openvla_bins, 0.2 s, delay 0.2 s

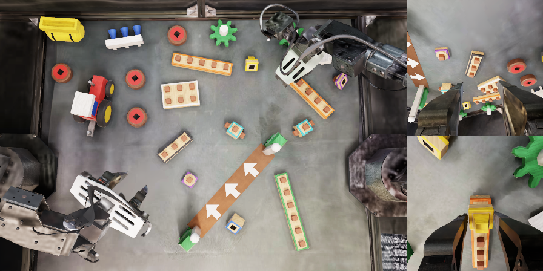R 227 -161 839, -1 13 99, 73 -68 9, 31. L -148 102 705, 21 -21 95, -84 -54 7, 45. Camera 861, -1 -12 -99

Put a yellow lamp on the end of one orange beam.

128 128 127 128 128 128 0 128 128 128 128 128 128 178
